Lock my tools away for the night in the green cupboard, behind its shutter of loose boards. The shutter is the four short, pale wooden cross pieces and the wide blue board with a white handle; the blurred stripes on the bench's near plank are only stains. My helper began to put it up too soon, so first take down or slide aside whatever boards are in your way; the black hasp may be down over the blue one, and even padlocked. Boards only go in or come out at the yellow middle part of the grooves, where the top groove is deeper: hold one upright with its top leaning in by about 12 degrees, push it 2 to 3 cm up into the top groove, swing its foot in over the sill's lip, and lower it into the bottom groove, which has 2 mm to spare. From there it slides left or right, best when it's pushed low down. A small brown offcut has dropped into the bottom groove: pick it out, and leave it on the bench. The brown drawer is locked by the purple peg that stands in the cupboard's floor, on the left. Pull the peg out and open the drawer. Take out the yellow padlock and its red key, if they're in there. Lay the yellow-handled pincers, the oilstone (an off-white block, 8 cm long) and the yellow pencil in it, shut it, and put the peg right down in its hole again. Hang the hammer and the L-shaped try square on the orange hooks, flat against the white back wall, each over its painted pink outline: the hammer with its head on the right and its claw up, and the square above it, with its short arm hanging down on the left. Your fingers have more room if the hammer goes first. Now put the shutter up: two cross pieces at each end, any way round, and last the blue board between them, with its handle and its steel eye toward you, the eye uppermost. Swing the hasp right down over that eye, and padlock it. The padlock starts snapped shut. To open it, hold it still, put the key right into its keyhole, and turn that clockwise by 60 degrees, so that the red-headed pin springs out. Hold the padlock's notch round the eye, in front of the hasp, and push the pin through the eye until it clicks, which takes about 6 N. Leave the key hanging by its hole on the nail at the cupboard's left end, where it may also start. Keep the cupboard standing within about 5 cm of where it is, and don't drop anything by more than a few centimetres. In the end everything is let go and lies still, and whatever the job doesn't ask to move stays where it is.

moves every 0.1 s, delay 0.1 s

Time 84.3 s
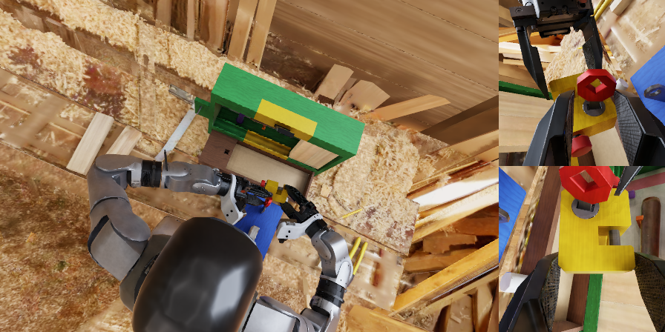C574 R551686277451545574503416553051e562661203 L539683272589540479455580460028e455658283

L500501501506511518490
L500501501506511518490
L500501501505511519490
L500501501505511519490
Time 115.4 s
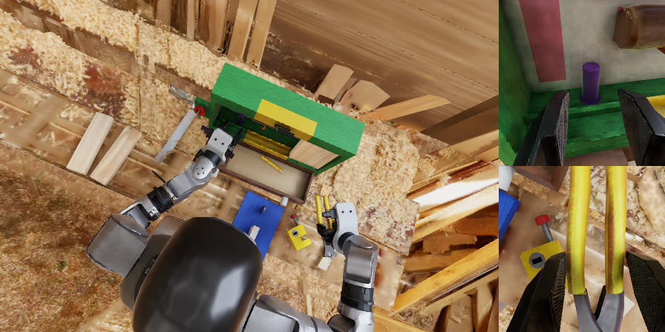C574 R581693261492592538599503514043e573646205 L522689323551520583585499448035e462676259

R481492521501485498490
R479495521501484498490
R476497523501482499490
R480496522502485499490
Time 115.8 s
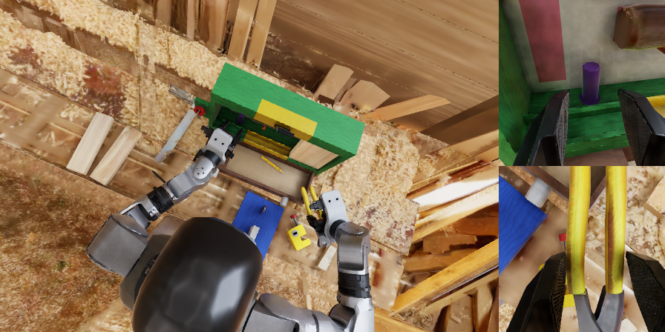C574 R572692268485592536594502534043e574645210 L522689323551520583585499448035e462676259

R479498522502484499490
R478500523501483499490
R481498522502485499490
R481500522502485498490
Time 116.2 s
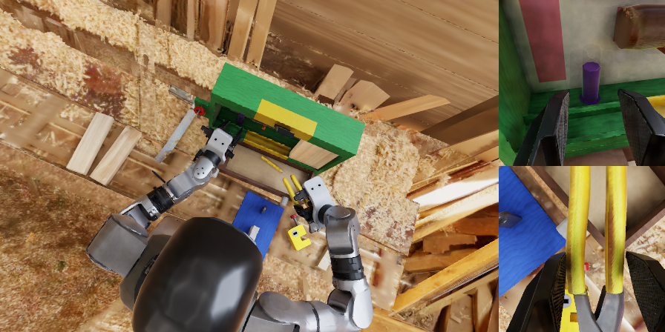C574 R563692275477591533585502552043e574646218 L522689323551520583585499448035e462676259

R479501524502484498490
R481499523502485499490
R482501522502485499490
R479502525502484499490
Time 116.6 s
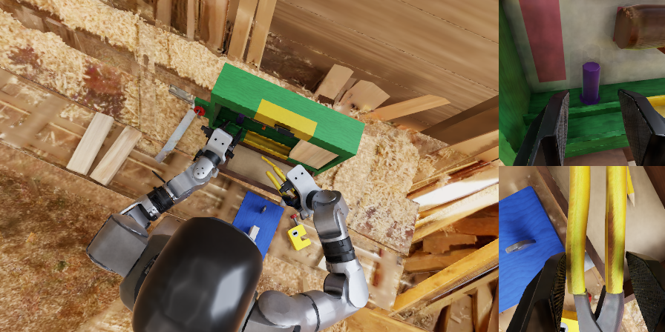C574 R556694281472592529575503566043e572646226 L522689323551520583585499448035e462676259

R480500524503485499490
R482501523502485499490
R484501522502486499490
R481500524503485499490
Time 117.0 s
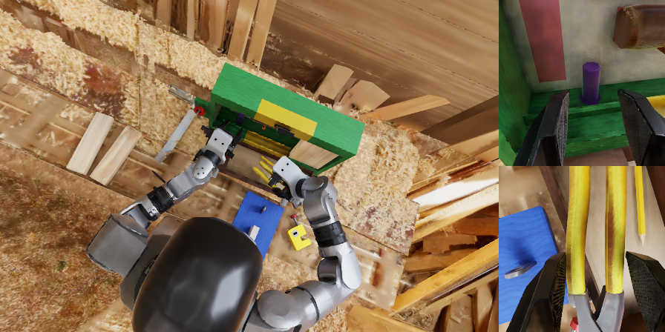C574 R547696288465591523561503579043e570647234 L522689323551520583585499448035e462676259

R491498517503491499490
R493497515502493499490
R493495515502493499490
R490495516503492500490
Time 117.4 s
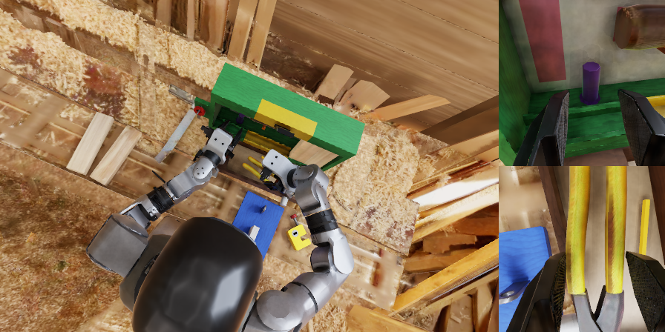C574 R542697291463591519552503585043e567647239 L522689323551520583585499448035e462676259

R494495514503494499490
R495495513503495499490
R495494512503495499490
R496494511503496500490
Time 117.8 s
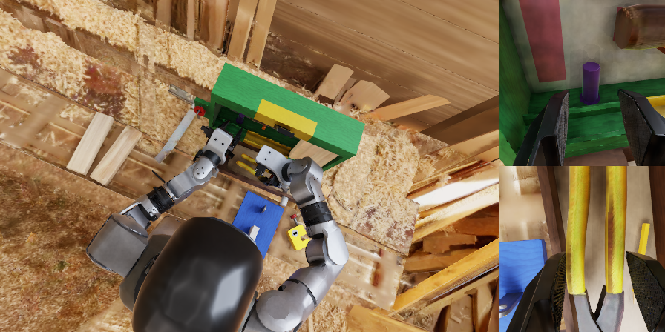C574 R540698294462591517546503589043e564647243 L522689323551520583585499448035e462676259

R496494511503496500490
R496493512503496500490
R496493511503496500490
R499492509503498500490
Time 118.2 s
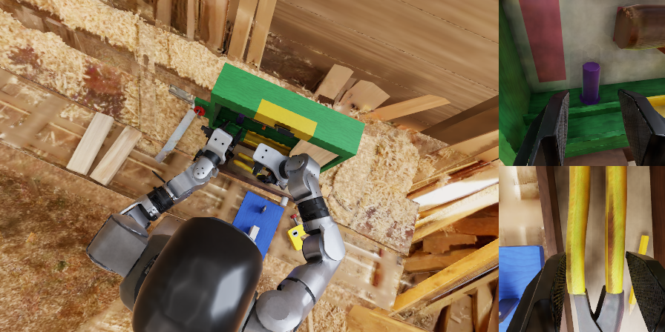C574 R538699295461591516543503590043e563647244 L522689323551520583585499448035e462676259

R500492507503499499490
R500492507503499499490
R500492507503499499490
R501492508503499500490
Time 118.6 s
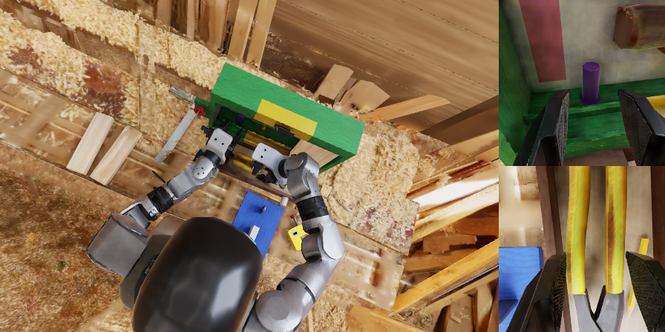C574 R538698295462591516542502591043e562647245 L522689323551520583585499448035e462676259

R500493506
R500496504
R499497502
R500498501
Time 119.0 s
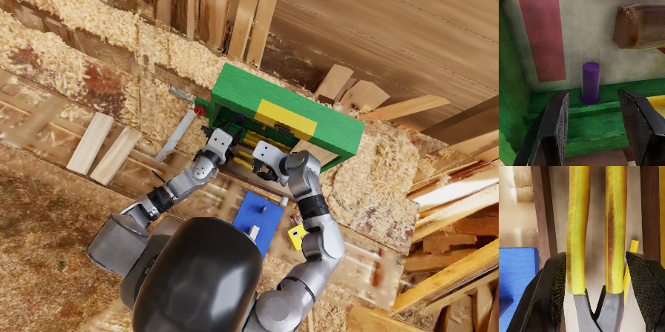C574 R538697296461591517542501591043e562647245 L522689323551520583585499448035e462676259

hold
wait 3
R502503501502501502490
R503505501503502504490
R503512501503502503490
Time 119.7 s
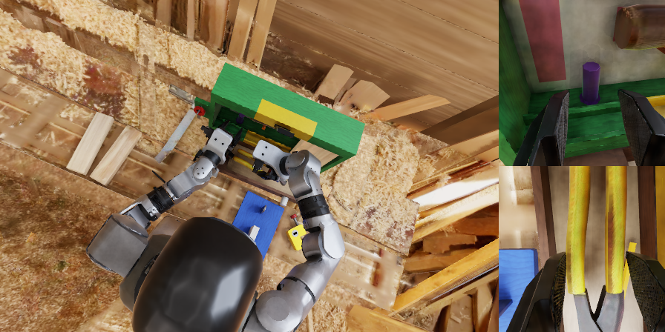C574 R538697297460589519541499591043e562647245 L522689323551520583585499448035e462676259

R504518500
R501522500
R500523499
R501520498
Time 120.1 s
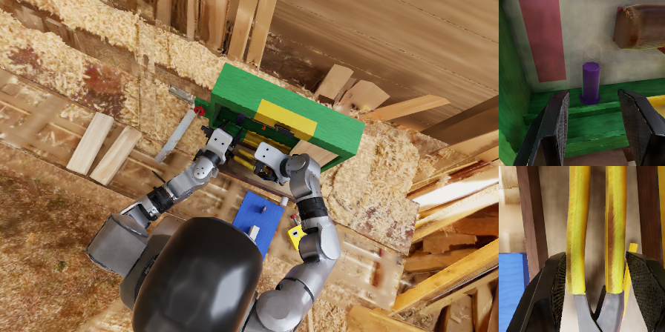C574 R539702298458588521543498590043e561649245 L522689323551520583585499448035e462676259

R502516497
R501513497
R500513497
R499510496
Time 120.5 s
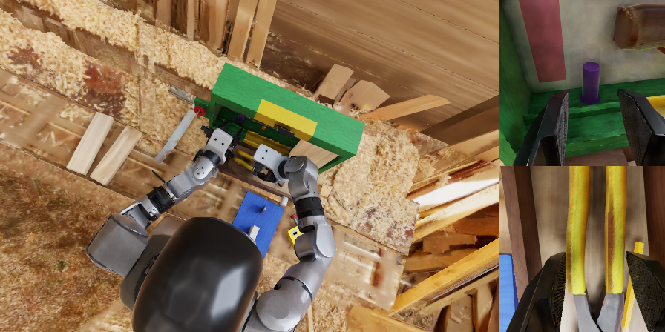C574 R539705298459588522543498590043e560651245 L522689323551520583585499448035e462676259

R499508496
R500505496498500500514
R500505496498500500510
R499505496499499500508
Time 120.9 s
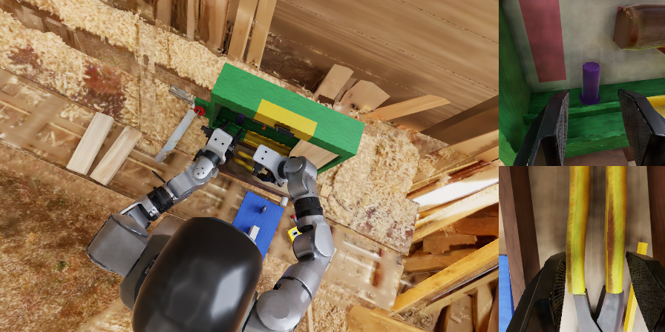C574 R539707298459588522543498590051e559651245 L522689323551520583585499448035e462676259

R499504497
R499504497
R500504497
R506490494
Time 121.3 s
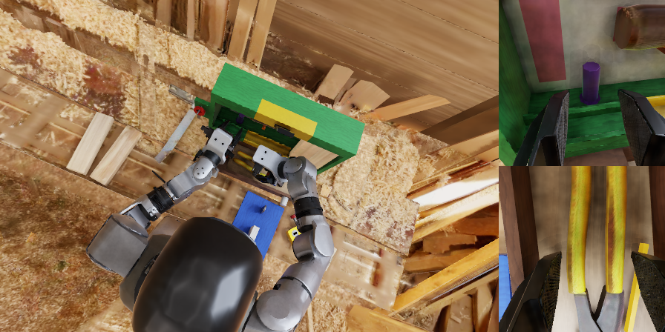C574 R539707298459588522542498591051e560651244 L522689323551520583585499448035e462676259

R512477491
R517467485499504501500
R517464484501507502500
R518472479502514502500
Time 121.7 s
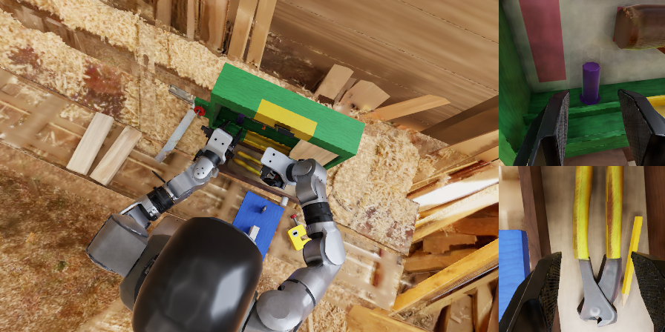C574 R546699293461589522546499589051e566649239 L522689323551520583585499448035e462676259

R517481474503519502500
R517486473504523502500
R518485474504523501500
R519485476505523501500
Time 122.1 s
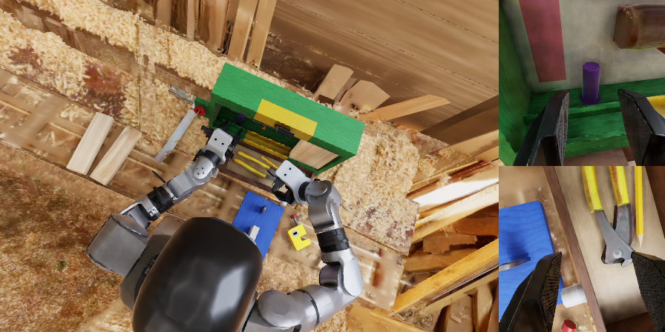C574 R552696283466589531566499575051e572648225 L522689323551520583585499448035e462676259

R521486475505524501500
R522487475505524501500
R523487475505524500500e495506462
R524489475505524499500e491508463
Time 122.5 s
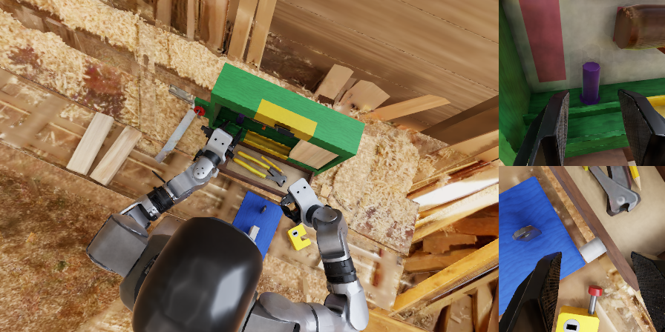C574 R558694272475587541584499554051e572649211 L522689323551520583585499448035e462676259

R526490475506525499500
R527492475506525498500
R526494475505524499500
R526496475505524498500
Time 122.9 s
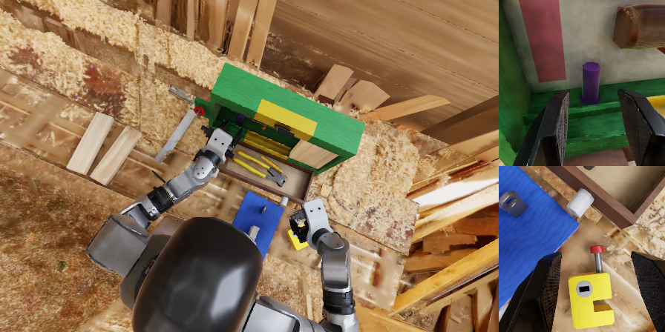C574 R566694262488586550596498527051e567652198 L522689323551520583585499448035e462676259

R527499473504524498500
R527502471504524498500
R528504470503524498500
R528506469503524499500
